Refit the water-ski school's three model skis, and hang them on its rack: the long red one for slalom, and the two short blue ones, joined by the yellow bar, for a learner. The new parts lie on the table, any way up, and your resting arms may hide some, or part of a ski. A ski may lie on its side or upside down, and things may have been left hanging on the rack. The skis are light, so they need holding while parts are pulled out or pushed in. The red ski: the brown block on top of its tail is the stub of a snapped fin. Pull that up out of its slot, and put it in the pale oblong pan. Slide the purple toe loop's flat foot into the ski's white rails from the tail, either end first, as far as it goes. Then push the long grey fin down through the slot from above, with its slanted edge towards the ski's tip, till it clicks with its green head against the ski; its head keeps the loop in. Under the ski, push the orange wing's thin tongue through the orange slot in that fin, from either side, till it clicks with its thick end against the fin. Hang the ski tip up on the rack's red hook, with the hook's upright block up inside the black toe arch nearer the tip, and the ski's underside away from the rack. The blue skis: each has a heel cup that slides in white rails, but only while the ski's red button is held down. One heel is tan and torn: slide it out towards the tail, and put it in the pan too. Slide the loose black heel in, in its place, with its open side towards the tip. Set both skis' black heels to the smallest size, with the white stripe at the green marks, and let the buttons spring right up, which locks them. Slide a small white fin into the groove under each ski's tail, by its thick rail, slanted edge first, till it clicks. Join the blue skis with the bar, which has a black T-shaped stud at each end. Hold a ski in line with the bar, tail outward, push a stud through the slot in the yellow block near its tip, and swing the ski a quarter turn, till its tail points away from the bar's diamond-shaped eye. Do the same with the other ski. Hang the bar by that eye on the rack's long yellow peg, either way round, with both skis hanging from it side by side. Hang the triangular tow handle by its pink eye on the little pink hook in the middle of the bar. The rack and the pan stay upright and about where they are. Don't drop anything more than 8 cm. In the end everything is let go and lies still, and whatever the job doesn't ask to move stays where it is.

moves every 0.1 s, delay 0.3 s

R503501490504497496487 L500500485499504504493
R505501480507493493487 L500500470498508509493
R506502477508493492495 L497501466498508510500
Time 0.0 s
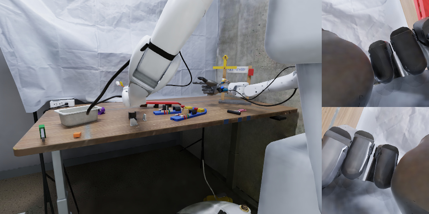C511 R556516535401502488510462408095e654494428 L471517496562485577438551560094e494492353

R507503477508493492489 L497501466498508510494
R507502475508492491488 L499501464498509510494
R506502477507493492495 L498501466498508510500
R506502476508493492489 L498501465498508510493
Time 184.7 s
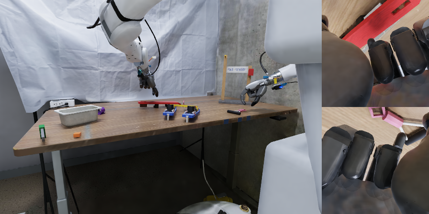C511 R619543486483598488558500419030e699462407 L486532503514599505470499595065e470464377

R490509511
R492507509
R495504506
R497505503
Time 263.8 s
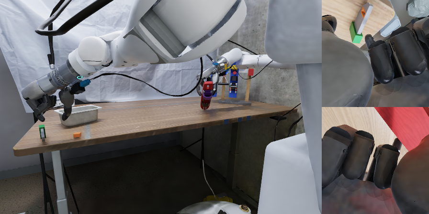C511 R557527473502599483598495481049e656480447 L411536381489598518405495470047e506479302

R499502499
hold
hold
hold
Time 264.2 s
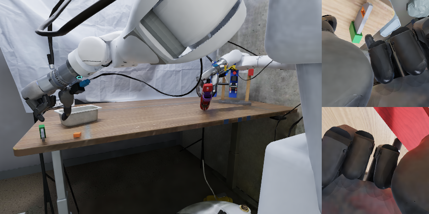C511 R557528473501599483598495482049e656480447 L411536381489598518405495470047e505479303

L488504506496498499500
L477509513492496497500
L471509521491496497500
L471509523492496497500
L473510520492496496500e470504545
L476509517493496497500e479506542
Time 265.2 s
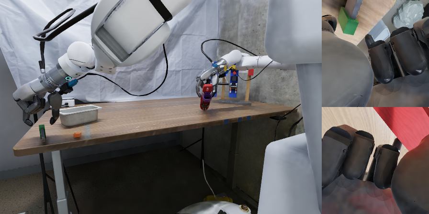C511 R557528473501598483598495481049e655480447 L395542389496600500408496461047e486480324

L501513501e510513507
L501509501
L500506500
L499505501
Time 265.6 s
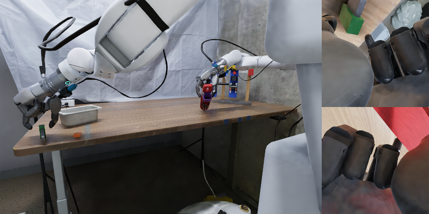C511 R557528473501598483598495481049e655480447 L393546391495600498408495461047e486482330

L500508500
L500508500e508509506
L501506500e508508505
L501503501
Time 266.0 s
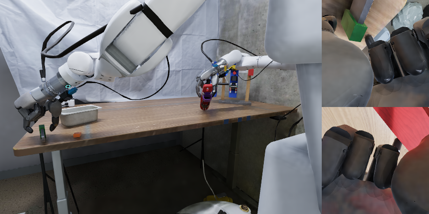C511 R557528473501598483598495481049e655480447 L393549391496600498408495461047e488484331

L500500500
L500500501500500500460
L500500500500500499460
L501501501500500499482
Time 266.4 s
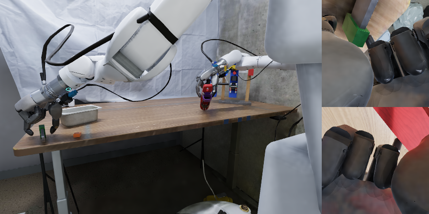C511 R557528473501598483598495481049e655480447 L393550391496600498408495461047e490486332

L500501500500500500489
L500500500500500500489
L501500500500500500489
hold
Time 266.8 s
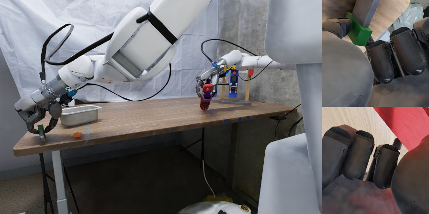C511 R557528473501598483598495481049e655480447 L393550391496600498408496461013e489486332

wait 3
L500481500
L500461500
L506456504499505506490
L515465507498509510490
L528487508496513511490e522507476
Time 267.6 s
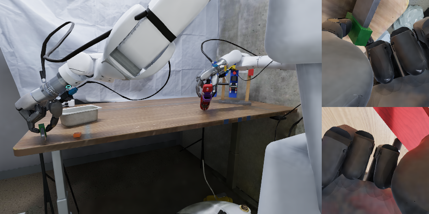C511 R557528473501598483598495481049e655480447 L394547391498600498408497460013e489485331

L531498509495515512490e530512477
L536507509496515510490
L534506508496515511490
L534505508495515512490
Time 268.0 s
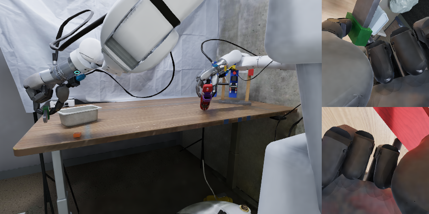C511 R557528473501598483598495481049e655480447 L400534394482598495405482473013e491483323

L535506508495515512490
L535506509495515511490e525501480
L535506508495515511490e525499480
L535506508496515511490
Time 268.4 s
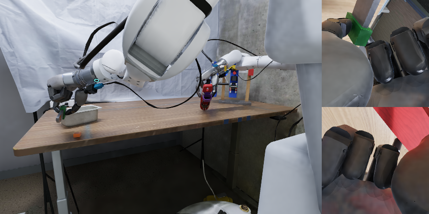C511 R557528473501598483598495481049e655480447 L411534398464593495407464494013e500484314

L534506508496516511490
L534506508496516511490
L534505508496516511490
L534506508496516511490
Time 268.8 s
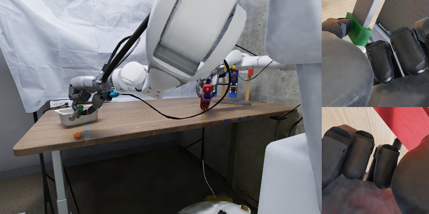C511 R557529473501598483598495481049e655480447 L424535402448585500416448515013e508484307

L533507507496516511490
L533507507496516511490
L533506507496517511490
L533506507496517510490
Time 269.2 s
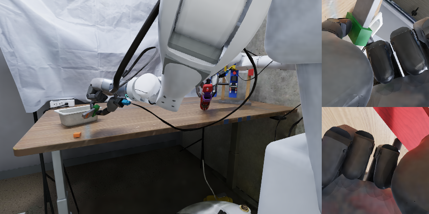C511 R557529473501598483598495481049e655480447 L436535406435575510431436535013e511480301

L532506507496517510490
L532505508496517510490
L532505508496517510490
L532505508496517510490
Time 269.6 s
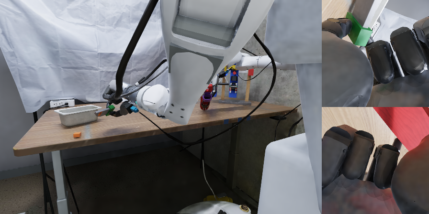C511 R557529473501598483598495481049e655480447 L449535410428565523452429551013e511477298

L532505508496517510490
L532504509497517509490
L532504509497518509490
L533504509496518509490
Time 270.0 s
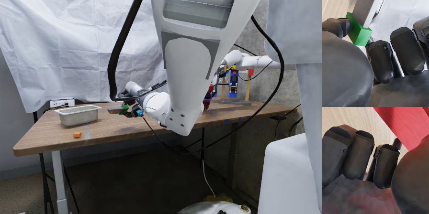C511 R557529473501598483598495481049e655480447 L462535414426555538477426563013e509474297

L533504509496518509490
L533503509496518508490
L532503510496518508490
L532502511496518509490
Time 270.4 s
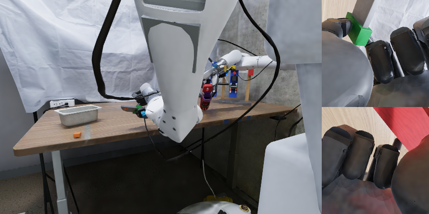C511 R557529473501598483598495481049e655480447 L475536419431548554503427568013e504472297

L533502511496518509490
L532501511496518508490
L533500512496519507490
L534499513496519507490
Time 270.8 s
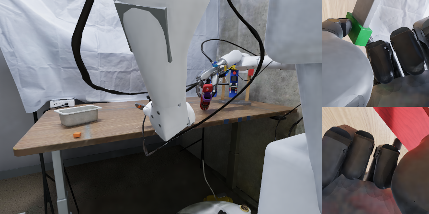C511 R557529473501598483598495481049e655480447 L488537422441544568528433568013e498468299

L534498513496519507490
L534498514495518507490
L535498514495518507490
L535497514495519506490
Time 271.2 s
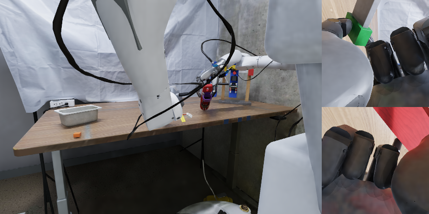C511 R557529473501598483598495481049e655480447 L502538426455543578552441562013e490465302

L535497514495519506490
L535496515495519506490
L536496515495518505490
L522496511498511504490
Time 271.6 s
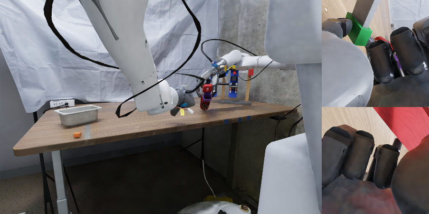C511 R557529473501598483598495481049e655480447 L516539431472547584571451551013e483461308

L522496512497511504490
L529499511494515504490
L522495511497511503490e499511511
L519493513498510503490e501514511
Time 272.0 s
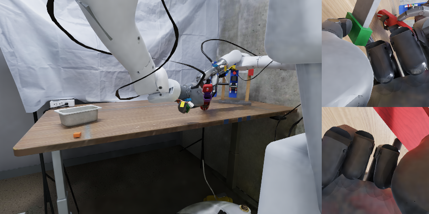C511 R557529473501598483598495481049e655480447 L528539435486552585583460538013e478461315

L522497511495511503490
L522494513496511503490
L513494510499506502490
L511496508499505501490
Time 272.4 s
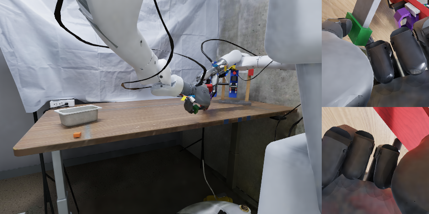C511 R557529473501598483598495481049e655480447 L538540437497558581590466527013e477464319

L512499506498506501490
L512497506499506501490
L510497506499505501490
L509498505499504501490
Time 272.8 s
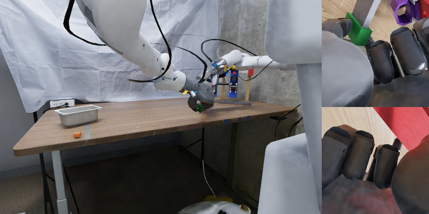C511 R557529473501598483598495481049e655480447 L543539440504561579593469520013e477468325

L508498505499504501490
L508498504499504501490
L508498504499504501490
L506497503
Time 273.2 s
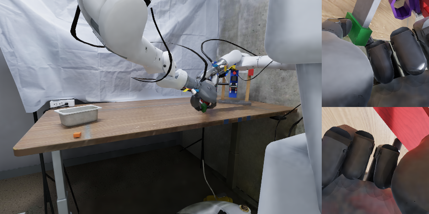C511 R557529473501598483598495481049e655480447 L547539441507563577595471514013e477471329

L503497503
L501499501
hold
hold
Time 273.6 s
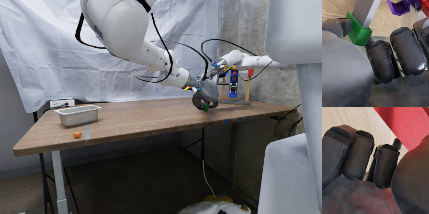C511 R557529473501598483598495481049e655480447 L550539442510564576595472511013e477473332

hold
L501499500504505504490
L502498499508509507490
L503497498510511508490
L503498497511511508490
L503498497510511508490
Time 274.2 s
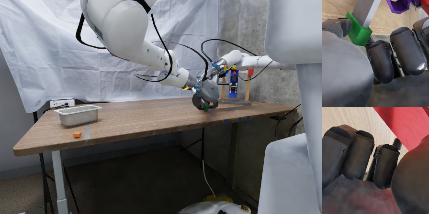C511 R557529473501598483598495481049e655480447 L550539442511562578597476506013e477473333

L503498497510512508490
L503497498510512508490
L503498498510511508490e491490507
L502499497510511508490e491489507
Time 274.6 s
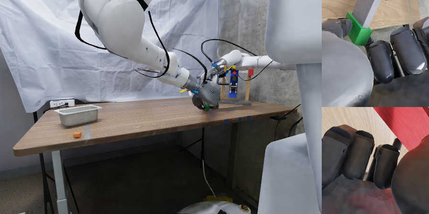C511 R557529473501598483598495481049e655480447 L551538441517551584598488488013e475471333

L502499497510511509490
L502496500507508506490
L502492503504504503490
L501493504e494494506
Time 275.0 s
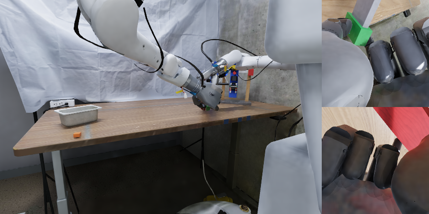C511 R557529473501598483598495481049e655480447 L552537441525541588596503471013e472468336

L500497502e495494505
hold
hold
hold
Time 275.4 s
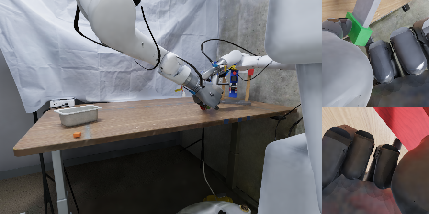C511 R557529473501598483598495481049e655480447 L552536441528538588594508466013e471467337

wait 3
L500496501
L500494503
L498494504
L496495504
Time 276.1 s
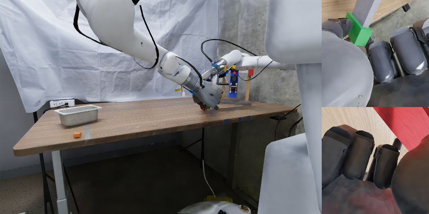C511 R557529473501598483598495481049e655480447 L552535441528538588594508466013e471466338

L498496504e495494505
L500497504e495494506
L501497503
L503497501
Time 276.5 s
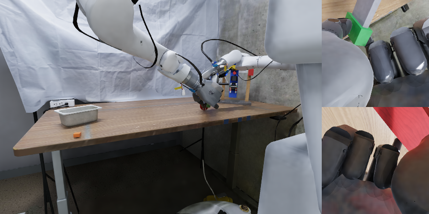C511 R556528473501598482598496481049e655480447 L552534441528538588594508466013e470466338

L502496501
L501496502
L501494503
L502492504
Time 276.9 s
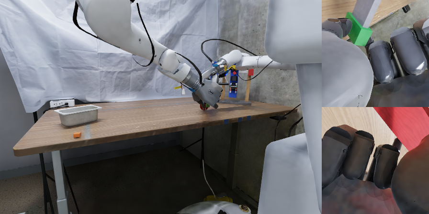C511 R557528473501598483598496481049e655480447 L552534442528538588594509467013e469464339

L502491506
L502489507
L502492505e497496505
L501497502e497496504
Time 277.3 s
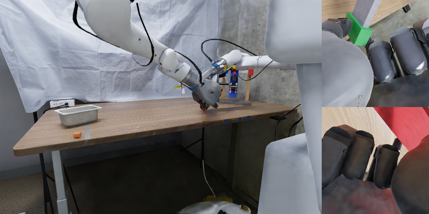C511 R557528473501598483598496481049e655480447 L552533442528539588594509467013e469464340

hold
hold
hold
hold
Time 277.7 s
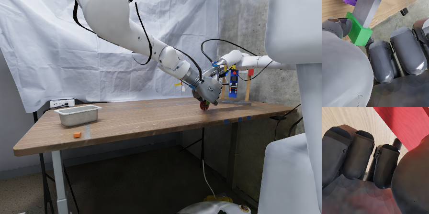C511 R557528473501598483598495481049e655480447 L552531444528538588594509466013e468463341

L501494503
L502488507
L502484510
L503482511
L503484510
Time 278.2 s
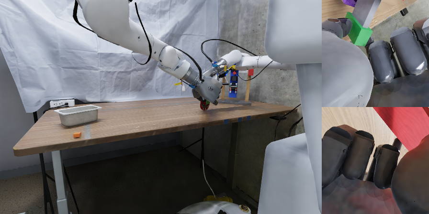C511 R557529473501598483598495481049e655480447 L552530444528538588594508467013e468463342

L503484511
L503483511
R500501498 L503483511503501499490
R500502497 L503484510503501499490
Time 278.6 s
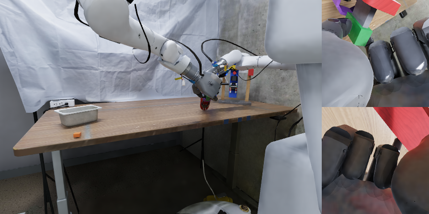C511 R557528473501599483598495481049e656480447 L552526447528540587594508466013e467463344

L502490506e496495507
L502492504e496495506
L501496502
L501497501
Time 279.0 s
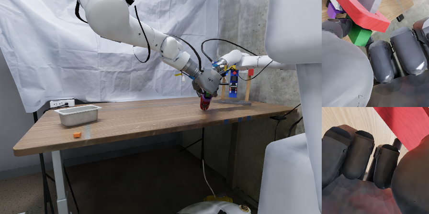C511 R557528473501599483598495481049e656480447 L553522450528538588594508466013e467463346

L501497501
L501497501
L501497501
L502498501
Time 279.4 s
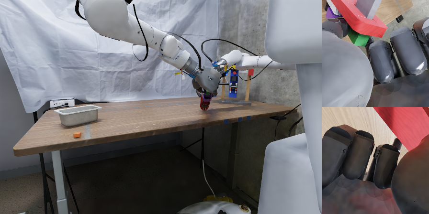C511 R557528473501599483598495481049e656480447 L553521450528538588594508466013e466462347

L502498501
L501498501
L501498501
L501498501
L501498501
L501498501
L501498501
L501498501
L501498501
L501498501
L501499501500499499514
L500499500500499499509
L500499500500499499519
L498502500500499500512
L496503500500499501507
L495504501
L495503501
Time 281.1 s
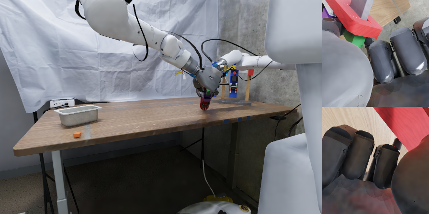C511 R557528473501598483598496481049e656480447 L554520450529537588594507466026e466462347

L496503500
L494506486
L491509472
L494510465
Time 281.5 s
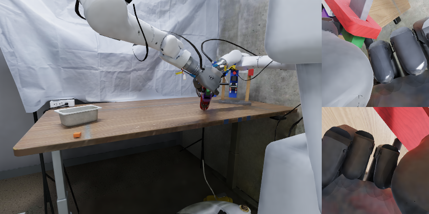C511 R557528473501598483598496481049e656480447 L554520450529537588594507467029e466461346

R500498503 L498495471497499492500
R499498503 L501479478496496486500
R499498503 L500470490497495484500
R500498502 L503469496497496484500
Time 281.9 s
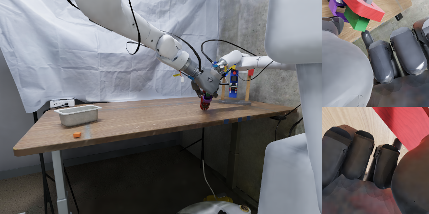C511 R557529472502598482598495482049e656481447 L551521442528536589594506468029e465455340

R499498501 L502478500498497489500
L501479501497497489500
L503472501496496485500
L503477501498497489500
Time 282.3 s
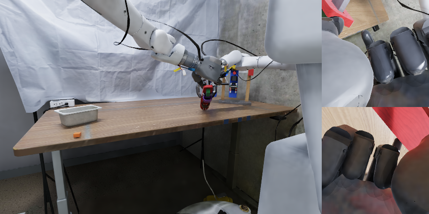C511 R557529473502598482598495481049e655481447 L552508440530533590595485474029e464447335

R498486503497501503490 L500477501498496488500
R497473506494503505490 L500469503497494483500
R495475513491505508490 L496466506497494482500
R494483517489506509490 L492469506497494483500
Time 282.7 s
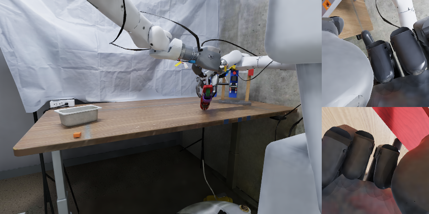C511 R557528472501598482598496481049e655480447 L552498442530530591593468480029e464444334

R496493512491504506490 L493482504498496490500
R495492511491504507490 L491484504498496490505
R493489512489505510490 L488478507497494486505
R495492511491505507490 L489483506498495489500
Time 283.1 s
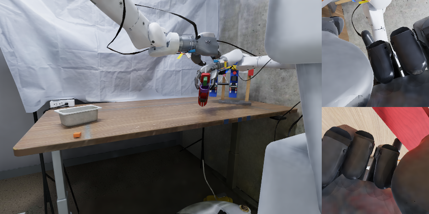C511 R555519477489595470597504475049e654479449 L550484445528526592584447489029e465443331

R495492511491505507490 L490483505498496489500
R493489512488505509490 L487478508497495486500
R494492511491504507490 L489482507498496489500
R494492511491504507490 L487484506498495489500
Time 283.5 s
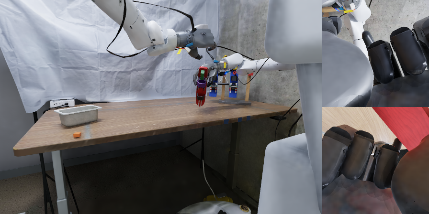C511 R552515481476588459594511469049e651479451 L545475448526524594575433496033e465442329

R492487513488506510490 L482480508497493485500e504504491
R494492511491505507490 L487486505498495489500e505508491
R494492512490505506490 L483488505498495489500
R492485516486506508490 L475485508497493485500
